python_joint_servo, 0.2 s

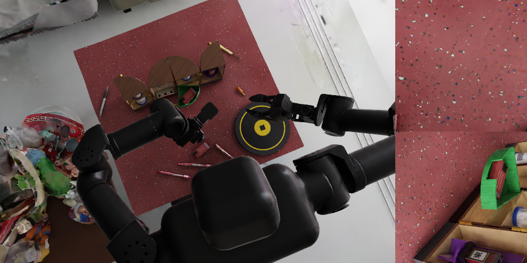R joints -1 -88 59 -115 -46 -17 3, 305 -251 143, 53 63 -57, 76 -64 0, 39. L joints -71 23 -97 -104 104 66 41, 299 -14 104, 9 -16 -98, -93 -36 -2, 53. Camera 138 42 1349, 12 -5 -99, -38 -92 0
right.servo_j([-0.020, -1.531, 1.035, -2.012, -0.802, -0.292, 0.044])
right.gripper.move(0.039)
left.servo_j([-1.237, 0.396, -1.693, -1.819, 1.807, 1.144, 0.718])
left.gripper.move(0.053)

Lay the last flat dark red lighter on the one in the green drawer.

left.servo_j([-1.183, 0.427, -1.722, -1.890, 1.799, 1.109, 0.773])
left.gripper.move(0.054)
